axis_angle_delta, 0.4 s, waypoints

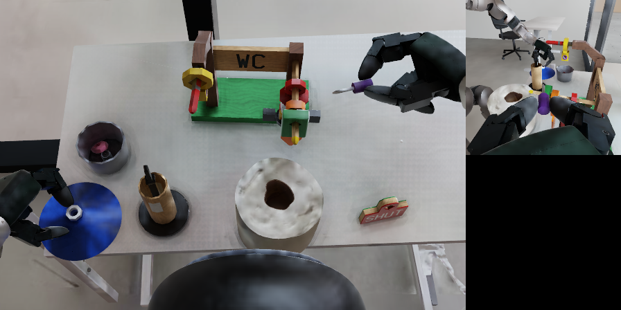R 380 -144 202, -23 94 -25, 97 24 -1, 12, tips -13 77 129, -13 98 127, -50 44 61. L 266 283 37, -4 -69 -73, 100 -3 -3, 33, tips 28 65 122, 31 105 127, 53 42 46. Camera -8 5 766, 46 3 -89, 1 -100 -3

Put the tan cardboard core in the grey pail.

right gripper: 0.0; index: 0.0 0.0 0.0; middle: 0.0 0.0 0.0
left position: 1.5 -2.3 5.3; rotation: -0.89 0.07 -0.45 11.6; gripper: 5.3; thumb: 0.1 -0.4 0.0; index: 0.1 0.4 0.1
